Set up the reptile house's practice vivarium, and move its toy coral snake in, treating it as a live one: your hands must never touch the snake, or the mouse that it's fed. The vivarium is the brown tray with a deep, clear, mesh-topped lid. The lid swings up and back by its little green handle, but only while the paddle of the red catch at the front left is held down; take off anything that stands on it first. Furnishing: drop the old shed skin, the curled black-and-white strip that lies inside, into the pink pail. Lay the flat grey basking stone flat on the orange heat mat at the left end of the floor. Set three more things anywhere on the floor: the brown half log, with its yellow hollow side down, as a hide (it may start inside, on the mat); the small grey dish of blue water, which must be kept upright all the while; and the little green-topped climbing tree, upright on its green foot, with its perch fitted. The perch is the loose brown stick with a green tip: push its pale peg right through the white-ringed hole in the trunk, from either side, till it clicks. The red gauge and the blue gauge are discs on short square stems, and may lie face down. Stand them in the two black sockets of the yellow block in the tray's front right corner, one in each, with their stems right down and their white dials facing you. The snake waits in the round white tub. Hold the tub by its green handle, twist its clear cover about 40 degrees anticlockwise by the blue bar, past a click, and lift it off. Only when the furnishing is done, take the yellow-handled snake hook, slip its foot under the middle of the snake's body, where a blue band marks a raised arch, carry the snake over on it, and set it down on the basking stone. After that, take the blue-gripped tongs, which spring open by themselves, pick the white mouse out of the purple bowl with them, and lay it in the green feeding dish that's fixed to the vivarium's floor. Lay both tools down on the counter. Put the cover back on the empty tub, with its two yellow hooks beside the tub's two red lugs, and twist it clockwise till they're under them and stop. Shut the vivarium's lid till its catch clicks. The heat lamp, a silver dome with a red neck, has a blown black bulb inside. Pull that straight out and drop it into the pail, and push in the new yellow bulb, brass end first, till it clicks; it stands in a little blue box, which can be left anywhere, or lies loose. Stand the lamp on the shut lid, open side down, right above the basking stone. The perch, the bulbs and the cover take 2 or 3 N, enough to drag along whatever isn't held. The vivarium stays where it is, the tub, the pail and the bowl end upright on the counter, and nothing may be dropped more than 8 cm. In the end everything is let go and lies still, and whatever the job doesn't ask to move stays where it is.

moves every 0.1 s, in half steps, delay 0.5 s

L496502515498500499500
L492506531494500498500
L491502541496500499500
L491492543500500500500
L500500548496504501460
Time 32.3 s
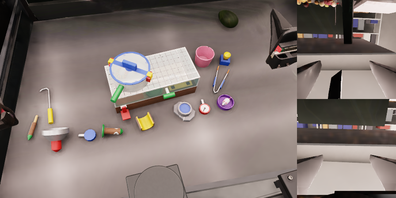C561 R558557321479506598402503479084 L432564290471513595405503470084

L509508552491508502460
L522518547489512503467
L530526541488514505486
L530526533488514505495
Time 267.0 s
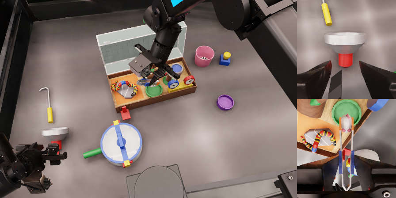C561 R498649345468590470570501429026 L425664299506581558600491501048

R492510498
R492506500499500504514
R492506500499500504505
R493506496
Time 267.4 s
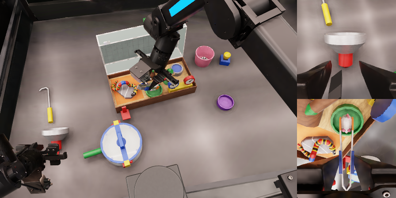C561 R498656345468590470570501428026 L425664299506581558600491501048

R495506495499500504495
R495504497
R496502499
hold
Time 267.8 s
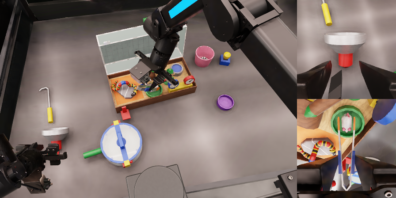C561 R498657346468590470570501428032 L425664299506581558600491501048

R498490499
R500478500
R500462500
R497450503
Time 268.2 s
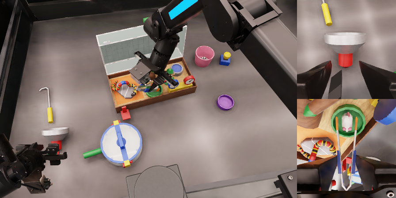C561 R498657345467589470570502428032 L425664299506581558600491501048

R497442503
R500438500
R500458500
R500480500
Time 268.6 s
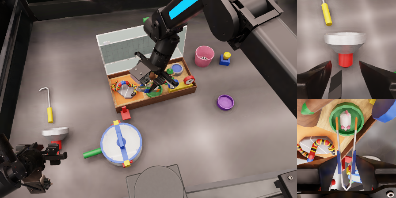C561 R498656345467589469570501428032 L425664299506581558600491501048

R502496499
R502496499
R502496499
R502496499
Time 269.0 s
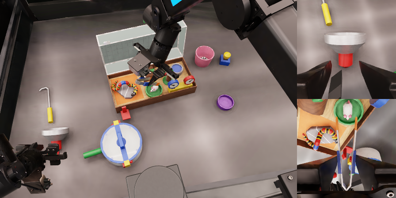C561 R497646345466589470570502428032 L425664299506581558600491501048

R501494502
R499496504
hold
hold
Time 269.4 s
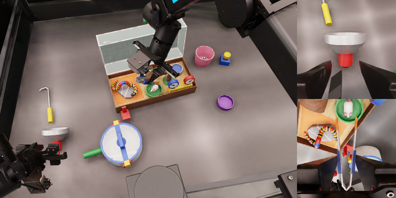C561 R497645345466589469570502428032 L425664299506581558600491501048

hold
R534466511508494494500
R567432520518490486500
R580432526523488483500
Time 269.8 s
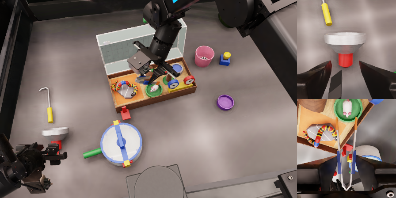C561 R497645345466589469570502428032 L425664299506581558600491501048

R578454525523490485500
R573474515519488484500
R546486512511492490500
R549492519515492490500
R562498517518488486500
R577496523523488483500
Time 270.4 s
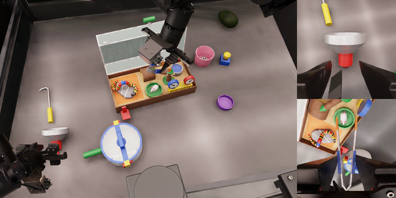C561 R506634348472593476572504431032 L425664299506581558600491501048

R580498528525488484500
R577500529525486484500
R579502529526486482500
R553502520516490488500
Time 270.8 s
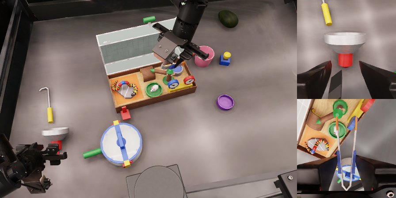C561 R518631350481597484577504436032 L425664299506581558600491501048

R551508520518490488500
R561514520521488485500
R570516525523488483500
R563532527521490485500
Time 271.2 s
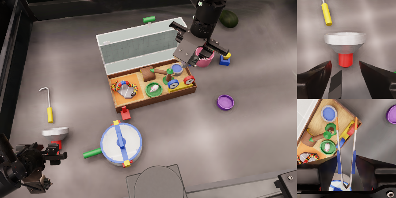C561 R531630354490599495581505442032 L425664299506581558600491501048

R553546525518490488500
R555560519515492490500
R537542510508494492500
R530544510508496492500
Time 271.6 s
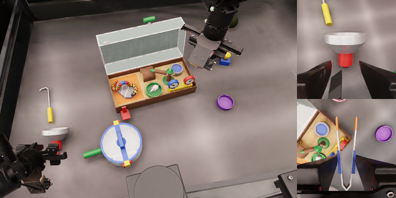C561 R543632357499600507586505449032 L425664299506581558600491501048

R525558513510494492500
R536574512511496490500
R529552506506496491500
R527550509508496494500
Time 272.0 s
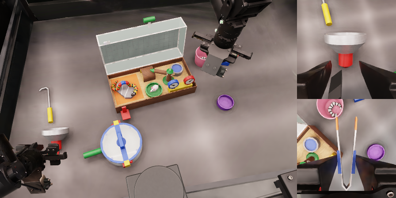C561 R553639360504599516588504453032 L425664299506581558600491501048

R530560512510496492500
R537572510511496490500
R527550507508496492500
R524548511508496494500
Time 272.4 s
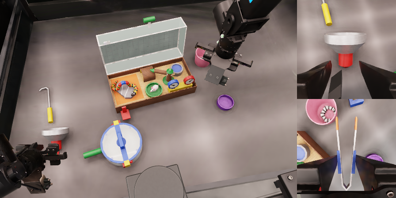C561 R558650362507598521590503456032 L425664299506581558600491501048

R523560514510496494500
R525564507508498494500
R518556501503498495500
R509544505
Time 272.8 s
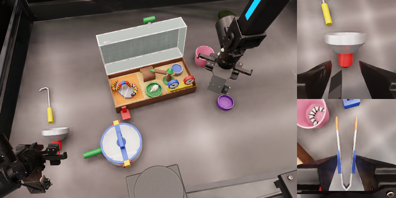C561 R563661363509596525591502458032 L425664299506581558600491501048

R506534502
R505526495
R505514497
R504506499
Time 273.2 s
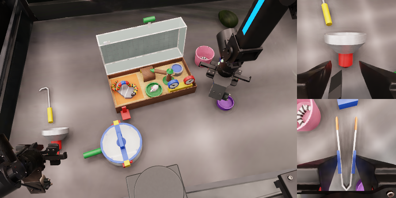C561 R566671364510595529592502460032 L425664299506581558600491501048

R505506495501500496515
R504506493501500496515
R505508491499500498509
R505508491
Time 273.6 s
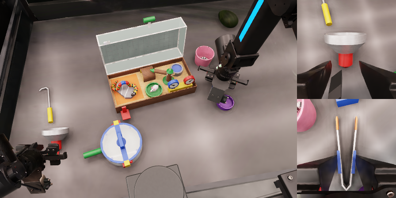C561 R566676365511595530592502461032 L425664299506581558600491501048

R505508491
R504506493
R504506493
R501478488
